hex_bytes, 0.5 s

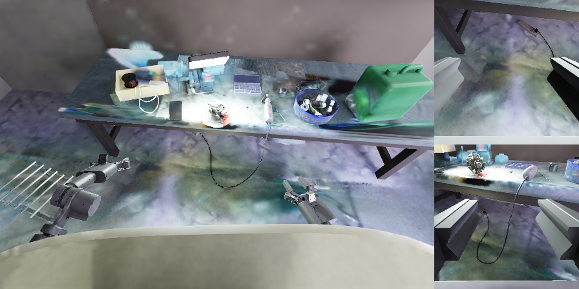R 325 778 390, -29 21 94, 96 0 29, 58. L -421 763 475, -2 66 75, 100 -2 5, 78. Base. Camera 865, 1 80 59, 100 -1 0

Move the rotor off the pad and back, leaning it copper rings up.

8008008008008008003A78008008008008008000008F1739897
